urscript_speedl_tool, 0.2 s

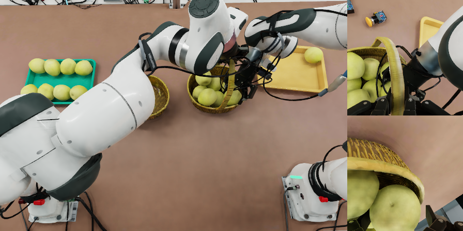R 248 860 399, -40 68 -61, 58 -34 -75, 87. L 210 665 460, 42 89 19, 91 -42 -3, 21. Camera 938, -1 94 35, 100 1 0

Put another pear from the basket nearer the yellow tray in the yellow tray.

speedl(in_tool([-0.001, -0.005, -0.006, 0.00, 0.00, 0.00]), a=5) # right
rq_move(124) # right
speedl(in_tool([-0.002, 0.002, 0.000, 0.00, 0.00, 0.00]), a=5) # left
rq_move(255) # left
